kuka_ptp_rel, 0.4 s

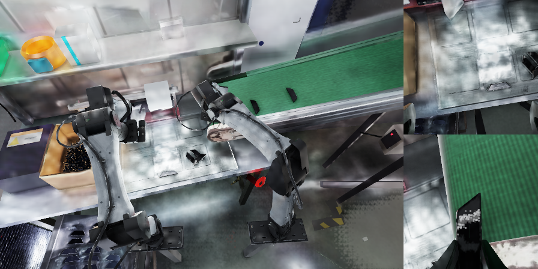R joints 36 105 102 -58 26 42, 406 -28 229, 62 -10 -78, -22 -97 -5, 20. L joints 14 76 99 -85 5 11, 270 279 311, 46 2 -89, 3 -100 -1, 98. Camera -150 43 917, 55 -1 -83, -5 -100 -2

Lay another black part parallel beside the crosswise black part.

R: PTP_REL {A1 8.18, A2 14.91, A3 4.29, A4 -0.07, A5 6.41, A6 21.67}
R: GRIP(13.4)
L: GRIP(98.2)
